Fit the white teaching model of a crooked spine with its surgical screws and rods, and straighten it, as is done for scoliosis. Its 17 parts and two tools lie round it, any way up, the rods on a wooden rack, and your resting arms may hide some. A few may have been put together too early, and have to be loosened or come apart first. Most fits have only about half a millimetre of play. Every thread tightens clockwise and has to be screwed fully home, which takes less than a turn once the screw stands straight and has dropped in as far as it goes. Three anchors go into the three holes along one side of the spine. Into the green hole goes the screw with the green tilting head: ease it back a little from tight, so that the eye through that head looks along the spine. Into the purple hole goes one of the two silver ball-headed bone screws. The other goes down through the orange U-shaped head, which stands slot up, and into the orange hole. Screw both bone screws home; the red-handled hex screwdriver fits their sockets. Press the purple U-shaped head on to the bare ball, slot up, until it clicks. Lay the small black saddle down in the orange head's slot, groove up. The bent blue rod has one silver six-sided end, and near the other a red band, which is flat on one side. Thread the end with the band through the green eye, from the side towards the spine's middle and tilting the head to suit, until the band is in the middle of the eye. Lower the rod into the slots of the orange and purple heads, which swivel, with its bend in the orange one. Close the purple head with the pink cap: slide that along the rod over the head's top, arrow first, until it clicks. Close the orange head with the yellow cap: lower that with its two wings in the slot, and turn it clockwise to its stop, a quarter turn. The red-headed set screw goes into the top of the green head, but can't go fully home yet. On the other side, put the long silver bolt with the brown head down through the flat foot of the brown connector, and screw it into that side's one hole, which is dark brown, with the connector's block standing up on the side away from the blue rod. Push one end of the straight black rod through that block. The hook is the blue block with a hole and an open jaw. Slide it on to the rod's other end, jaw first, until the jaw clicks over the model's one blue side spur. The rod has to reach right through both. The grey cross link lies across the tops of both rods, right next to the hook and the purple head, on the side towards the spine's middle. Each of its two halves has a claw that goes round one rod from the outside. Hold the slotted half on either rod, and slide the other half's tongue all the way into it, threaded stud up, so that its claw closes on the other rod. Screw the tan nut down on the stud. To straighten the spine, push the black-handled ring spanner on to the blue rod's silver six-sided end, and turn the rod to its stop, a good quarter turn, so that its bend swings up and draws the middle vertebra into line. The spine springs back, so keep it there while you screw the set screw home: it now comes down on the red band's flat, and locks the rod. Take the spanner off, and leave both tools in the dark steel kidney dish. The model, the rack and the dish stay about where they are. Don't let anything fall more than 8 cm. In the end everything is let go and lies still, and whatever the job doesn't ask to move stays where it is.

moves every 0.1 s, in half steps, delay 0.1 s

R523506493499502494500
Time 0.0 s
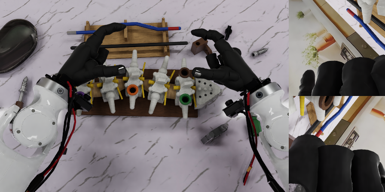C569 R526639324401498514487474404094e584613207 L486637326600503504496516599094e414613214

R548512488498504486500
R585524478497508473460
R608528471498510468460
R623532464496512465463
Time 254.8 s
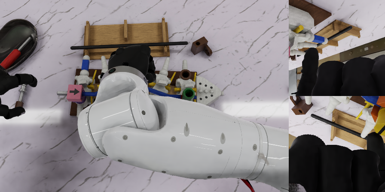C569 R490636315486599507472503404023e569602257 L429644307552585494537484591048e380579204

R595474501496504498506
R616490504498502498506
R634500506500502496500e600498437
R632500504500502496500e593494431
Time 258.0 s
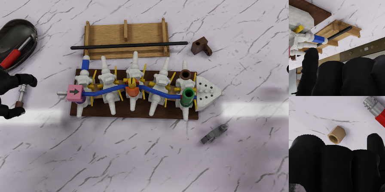C569 R596663317500600502469502405028e618580218 L429644307552585494537484591048e380579204

R506530519
R505534507
R502532500
R500530498
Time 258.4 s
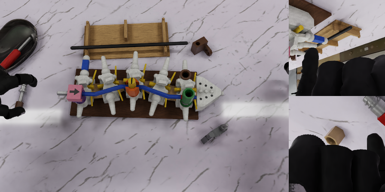C569 R597669320500600505468505405028e615585219 L429644307552585494537484591048e380579204

R500518498
R500508498
R500502500500500498476
R500502500500500498476
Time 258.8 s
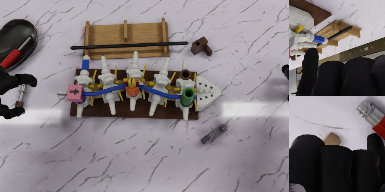C569 R597671320500600505468505405016e614586219 L429644307552585494537484591048e380579204

R500500498500502500492
hold
hold
hold
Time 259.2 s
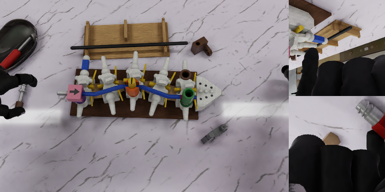C569 R597671320500600505468505406014e615586219 L429644307552585494537484591048e380579204

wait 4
R500478500
R500454500
R482438502503496510490
R464436498504494521490
R429440491505488541490
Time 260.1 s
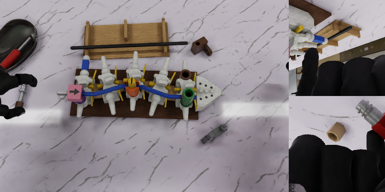C569 R594661319493600505468502405014e618580217 L429644307552585494537484591048e380579204

R401442486507484559490
R389444481508482565490
R389444481508482565490
R388446479506482567490
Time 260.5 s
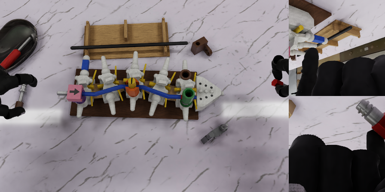C569 R574651316453588506479496402014e621575214 L429644307552585494537484591048e380579204

R389446481506482567490
R388446481508482567490
R389448483508484567490
R391450483506484567490
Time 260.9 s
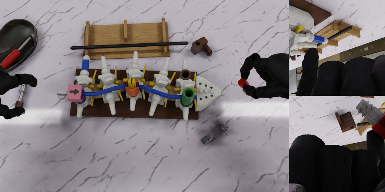C569 R548638311414550500497495400014e617581211 L429644307552585494537484591048e380579204

R393450483504484567490
R407464487505488557490e454566513
R421478491504490547490e452560516
R442502493502492534490
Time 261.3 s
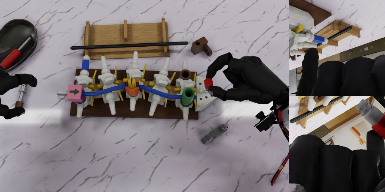C569 R530631308401515492508499400014e610593212 L429644307552585494537484591048e380579204

R462516497503494523490
R484514500501498510490
R496502503
R500496504
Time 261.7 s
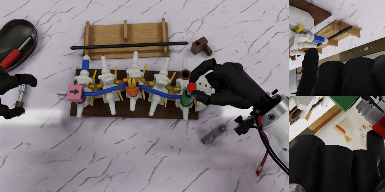C569 R524633307401501488512501401014e604600214 L429644307552585494537484591048e380579204

hold
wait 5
R502506500
R502512498498500502490
R500514498
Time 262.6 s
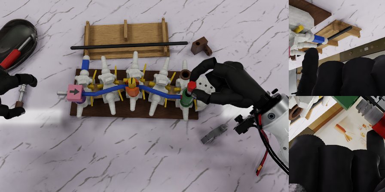C569 R524633307401501489511501401014e603600214 L429644307552585494537484591048e380579204

R498512498
R500510498
R500508500
R500512500
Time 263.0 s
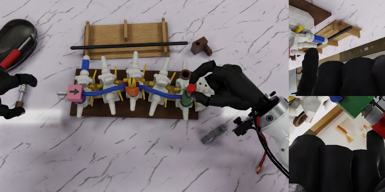C569 R524636307401500489511500401014e602601214 L429644307552585494537484591048e380579204

R500516500
R500510498
hold
hold
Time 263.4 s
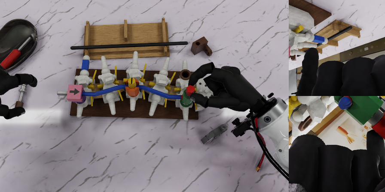C569 R524638307401500489511500401014e601602214 L429644307552585494537484591048e380579204

hold
R500500500500504500490
R500502500500510500490
R500504498500524500490
R500502498500538500490
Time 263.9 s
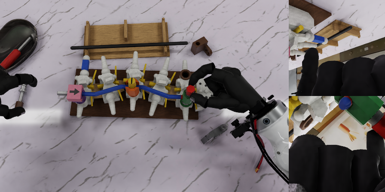C569 R524638308400501497503501400014e600603211 L429644307552585494537484591048e380579204

R497502494498542502490
R497500494500542502490
R497500494500542502490
R497500496500542502490
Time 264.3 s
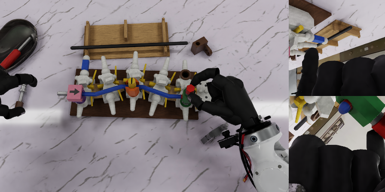C569 R524638308403501524476501403014e596605202 L429644307552585494537484591048e380579204

R497500496500542502490
R498500496498542502490
R498500496498532502490
R497498496500524500490
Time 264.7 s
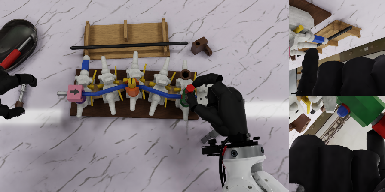C569 R524638307414500551449500414014e588609194 L429644307552585494537484591048e380579204

R498500498500514500490
hold
hold
hold
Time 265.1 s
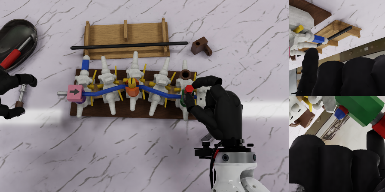C569 R523638307418500558442500418014e583610192 L429644307552585494537484591048e380579204

R502500500500500500520
R502500500500500500520
R502500500500500500512
hold
hold
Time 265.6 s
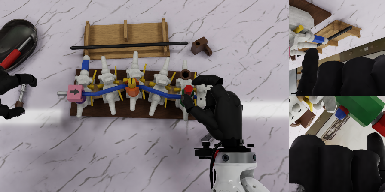C569 R523638307418500558442500418025e584610192 L429644307552585494537484591048e380579204

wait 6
R500478500 L492506499511508509500
R500454500 L486512500520516518500
R506450515500490480500 L473522503533526530500
R513458530499482460500 L465526506544536539500
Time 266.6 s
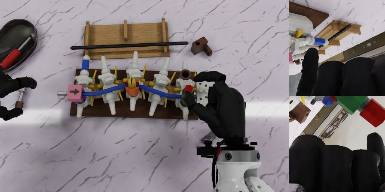C569 R523633307417503556444501417025e587608192 L427646307542591500547478585048e379578205

R524472551501474442505 L461528505549540544480
R525484561500466430505 L459530505551540546480
R532508568501466424500 L459532505551542548491
R530520568503466424500 L459532505551542548500
